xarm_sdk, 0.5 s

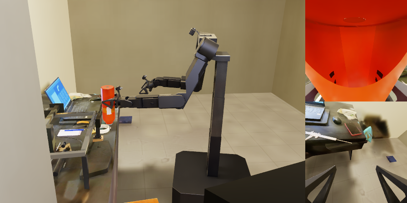R 615 -267 71, 84 -9 -53, -2 -99 14, 99. L 758 290 173, 100 1 4, 1 -100 0, 83. Base. Camera 218 1956 793, 13 -93 -34, -99 -13 0
right.set_servo_cartesian([614.8, -266.7, 70.7, 164.7, -56.7, 11.8])
right.set_gripper_position(840)
left.set_servo_cartesian([758.5, 289.9, 172.9, -4.2, -87.8, -175.5])
left.set_gripper_position(709)
base.move(0.0, 0.0, 0.0)

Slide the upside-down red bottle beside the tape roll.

right.set_servo_cartesian([614.9, -266.7, 70.8, 164.7, -56.8, 11.8])
left.set_servo_cartesian([759.5, 286.4, 169.2, 5.5, -88.0, -185.2])
left.set_gripper_position(850)
